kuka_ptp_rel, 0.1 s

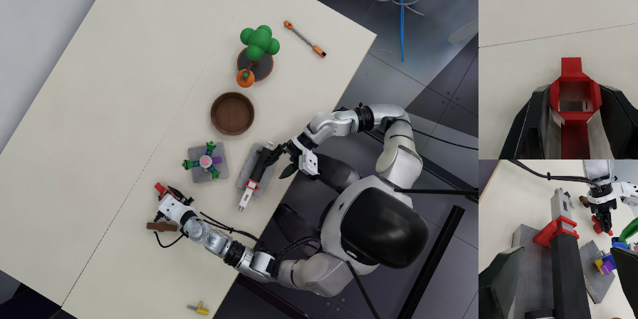R joints -19 -45 27 -28 1 -4 44, 214 6 110, 20 91 -35, 80 6 60, 69. L joints -39 31 1 26 -22 34 -12, 434 235 31, 86 -13 -50, -14 -99 1, 32. Camera 293 65 1083, 2 -3 -100, -83 -56 0

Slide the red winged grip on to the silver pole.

R: GRIP(70.2)
L: PTP_REL {A1 0.09, A2 -0.35, A3 0.58, A4 -0.23, A5 0.79, A6 0.16, A7 -0.39}
L: GRIP(19.7)
